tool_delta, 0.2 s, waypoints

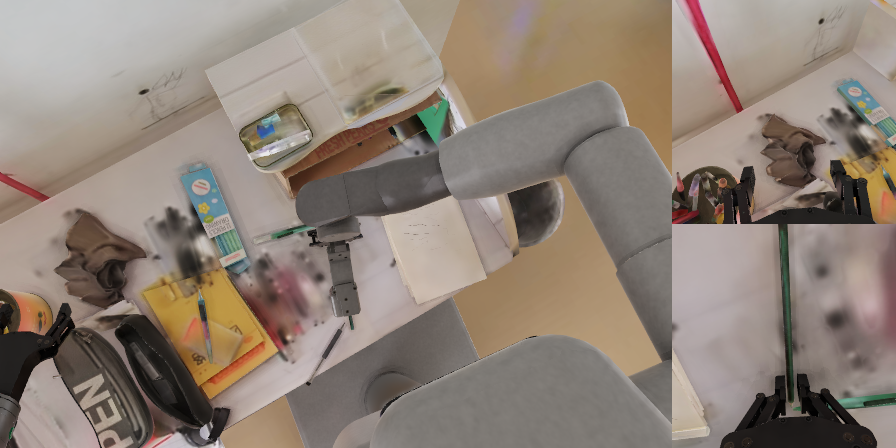R -2 1048 173, 0 100 0, -98 0 -19, 12. L -410 838 39, -2 59 81, 100 1 1, 72. Camera 1058, 0 98 19, 100 0 0

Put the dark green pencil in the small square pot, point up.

R500500500500500500498
